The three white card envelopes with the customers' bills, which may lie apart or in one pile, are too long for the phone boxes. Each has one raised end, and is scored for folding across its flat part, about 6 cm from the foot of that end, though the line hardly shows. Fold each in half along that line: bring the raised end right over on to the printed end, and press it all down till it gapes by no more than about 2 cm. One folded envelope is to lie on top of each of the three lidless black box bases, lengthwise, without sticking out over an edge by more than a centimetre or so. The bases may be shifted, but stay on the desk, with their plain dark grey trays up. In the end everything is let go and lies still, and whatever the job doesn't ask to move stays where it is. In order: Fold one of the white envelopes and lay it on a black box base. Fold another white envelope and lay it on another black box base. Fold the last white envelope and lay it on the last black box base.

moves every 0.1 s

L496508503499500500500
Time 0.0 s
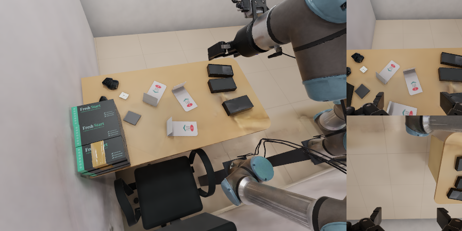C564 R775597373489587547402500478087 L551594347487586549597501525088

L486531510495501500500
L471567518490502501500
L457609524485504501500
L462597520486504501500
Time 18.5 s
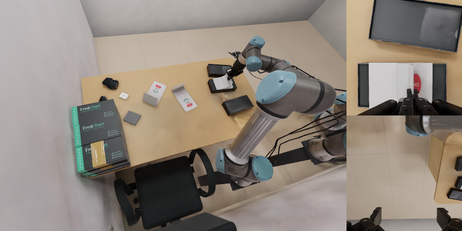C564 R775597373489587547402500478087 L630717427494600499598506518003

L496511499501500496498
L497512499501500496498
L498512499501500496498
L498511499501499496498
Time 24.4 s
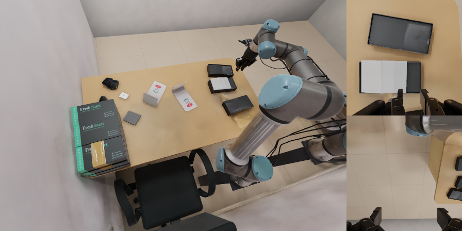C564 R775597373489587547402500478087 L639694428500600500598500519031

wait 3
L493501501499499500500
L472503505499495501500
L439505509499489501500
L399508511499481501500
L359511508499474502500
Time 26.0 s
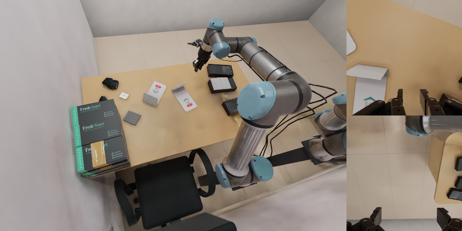C564 R775597373489587547402500478087 L565701427497600497579504562031

L392510463499480501500
L367513444499474501500
L398510454499480501500
L379512436499476501500
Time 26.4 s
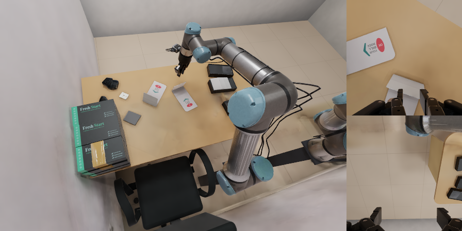C564 R775597373489587547402500478087 L536704417497600496565505575031

L409509449499482501500
L395511434499479501500
L394512425498478501500
L415510438499482501500
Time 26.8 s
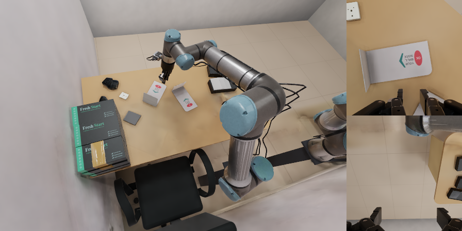C564 R775597373489587547402500478087 L511706403497600495552506585031

L422510438499483501500
L442507451499487501500
L460505465499491500500
L475503478500494500500
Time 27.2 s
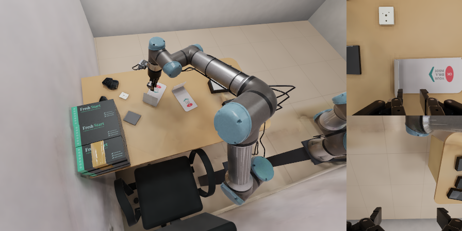C564 R775597373489587547402500478087 L496708391497600494541507591031

L486501488500497500500
L493500493
L496500497
L497499498
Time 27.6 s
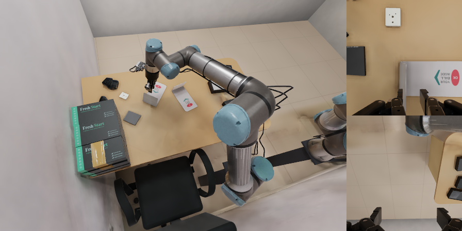C564 R775597373489587547402500478087 L494709389497600493539507592031

L498499499
hold
hold
hold
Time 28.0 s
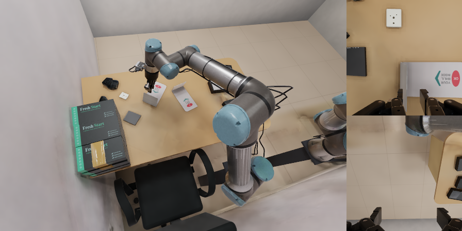C564 R775597373489587547402500478087 L493709389497600493539507592031

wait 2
L501506499496500501500
L500512498492500503500
L500518497489500505500
L500516498490500504500
L500517498489499504500
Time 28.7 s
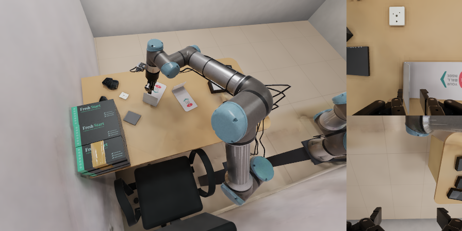C564 R775597373489587547402500478087 L493712388494599486539515591031

L500516498489499504500
L500517498489499505500
L500517498489500505500
L500513498492500504500
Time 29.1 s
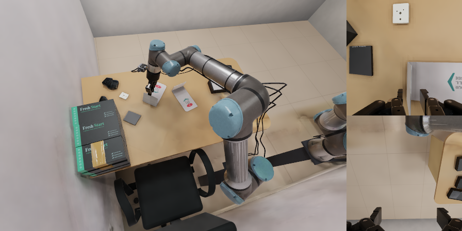C564 R775597373489587547402500478087 L493716387491597477538524589031

L500512498494500502500
L500511498497500501500
L500511498
L500511498
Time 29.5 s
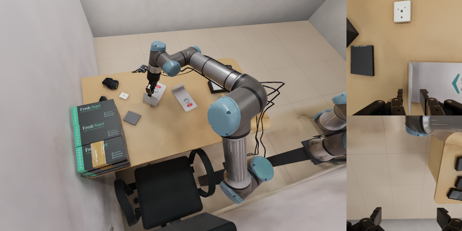C564 R775597373489587547402500478087 L493718387489596474537528588031

L500511498
L499511497
L499510497
L499509497
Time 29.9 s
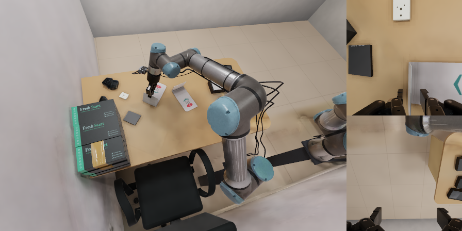C564 R775597373489587547402500478087 L493721386489596474537528588031

L499508497
L499507498
L499506498
L499506498
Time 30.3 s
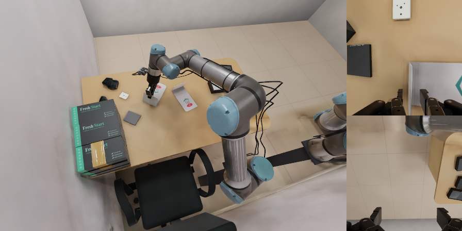C564 R775597373489587547402500478087 L492722386489596474537528588031

L499506498
L499505498
L499505498
L499505498
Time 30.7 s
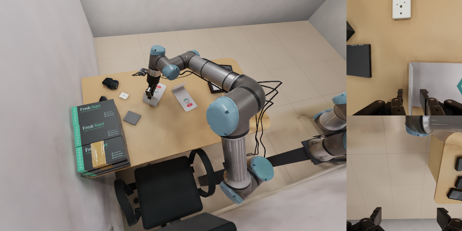C564 R775597373489587547402500478087 L492723386489596474537528588031

L499505499
L499505499
L499505499
L500505498
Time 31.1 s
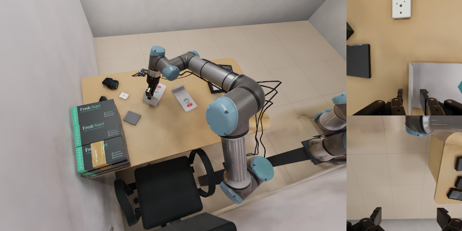C564 R775597373489587547402500478087 L492724385489596474537528588031

L500505498
L500504498
L500503499
L499503499
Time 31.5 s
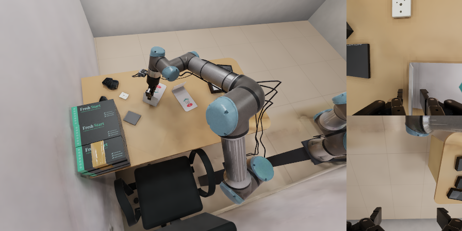C564 R775597373489587547402500478087 L492725385489596474537528588031

L499502499
hold
hold
hold
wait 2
